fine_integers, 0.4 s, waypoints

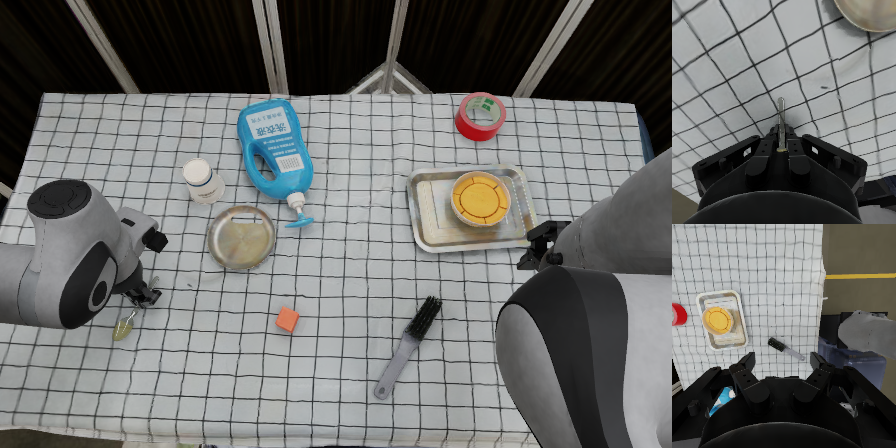R 331 -256 308, -2 -2 -100, -100 0 2, 85. L 373 342 22, -17 8 -98, -40 -92 0, 8. Camera 220 -20 827, 37 0 -93, 3 -100 1
33074,-25575,30757,22023,-22054,27,8493,37347,34163,2168,-30228,6265,2906,779

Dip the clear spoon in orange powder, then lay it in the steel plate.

33071,-25575,30754,22022,-22053,26,8493,37181,34005,2236,-30228,6265,2906,2186
